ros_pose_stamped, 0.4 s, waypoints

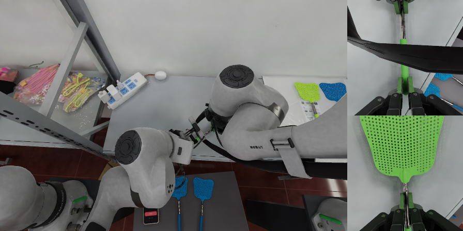R 305 -64 32, 2 -6 -100, -83 -56 2, 9. L 224 53 31, 26 -37 -89, -83 -56 -1, 12. Camera 66 71 654, 42 6 -91, 7 -100 -3
right_pose: {position: {x: 0.3048, y: -0.0639, z: 0.0316}, orientation: {x: 0.884, y: -0.466, z: 0.026, w: 0.023}}
right_gripper: {position: 0.0086}
left_pose: {position: {x: 0.2239, y: 0.0534, z: 0.0310}, orientation: {x: 0.860, y: -0.455, z: 0.206, w: 0.105}}
left_gripper: {position: 0.0120}

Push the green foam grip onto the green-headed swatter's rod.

right_pose: {position: {x: 0.2760, y: -0.0216, z: 0.0357}, orientation: {x: 0.888, y: -0.458, z: -0.036, w: -0.018}}
right_gripper: {position: 0.0002}
left_pose: {position: {x: 0.2449, y: 0.0219, z: 0.0569}, orientation: {x: 0.848, y: -0.439, z: 0.263, w: 0.138}}
left_gripper: {position: 0.0002}
